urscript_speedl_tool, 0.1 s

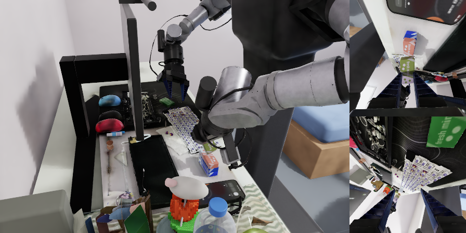R 13 487 972, 1 75 -66, 74 43 51, 71. L 105 463 639, -3 83 55, -93 18 -33, 30. Camera 574, 1 51 86, 100 -1 0

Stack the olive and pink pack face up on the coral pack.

speedl(in_tool([0.090, 0.059, -0.039, -0.45, 0.23, 0.13]), a=5) # right
rq_move(81) # right
speedl(in_tool([0.037, 0.010, 0.012, -0.16, 0.41, 0.02]), a=5) # left
rq_move(255) # left
